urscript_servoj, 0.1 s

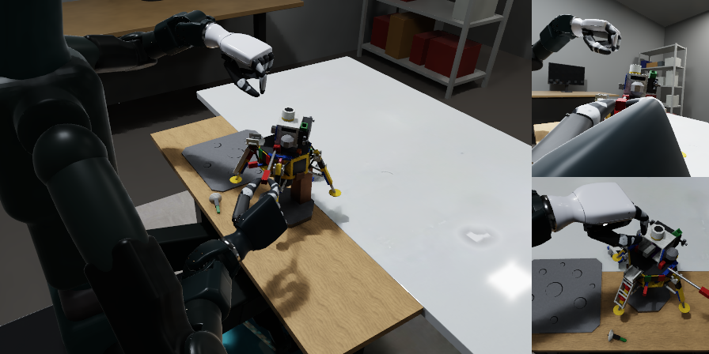R joints -10 -55 55 -33 10 -2 -52, 342 -165 218, 57 75 34, 78 -62 6, 11, tips -31 66 212, -23 95 206, -28 67 143, -46 80 131, -69 90 130. L joints -66 41 -40 -16 14 0 -31, 424 -14 325, 0 -71 -71, 61 -56 56, 4, tips 10 82 216, 3 108 212, 16 74 153, 34 84 140, 58 94 142. Camera -34 -789 747, 42 69 -58, 85 -52 -1
servoj([-0.1763, -0.9552, 0.9626, -0.5710, 0.1814, -0.0359, -0.9109]) # right
rq_move(226) # right
set_thumb([-0.031, 0.066, 0.212]) # right
set_index([-0.023, 0.095, 0.206]) # right
set_middle([-0.028, 0.067, 0.143]) # right
set_ring([-0.046, 0.080, 0.131]) # right
set_little([-0.069, 0.090, 0.130]) # right
servoj([-1.1454, 0.7165, -0.7000, -0.2777, 0.2363, -0.0085, -0.5361]) # left
rq_move(246) # left
set_thumb([0.010, 0.082, 0.216]) # left
set_index([0.003, 0.108, 0.212]) # left
set_middle([0.016, 0.074, 0.153]) # left
set_ring([0.034, 0.084, 0.140]) # left
set_little([0.058, 0.094, 0.142]) # left

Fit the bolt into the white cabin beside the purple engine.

rq_move(255) # right
set_index([-0.023, 0.096, 0.206]) # right
servoj([-1.3218, 0.6397, -0.7887, -0.1550, 0.2405, -0.0218, -0.6716]) # left
rq_move(254) # left
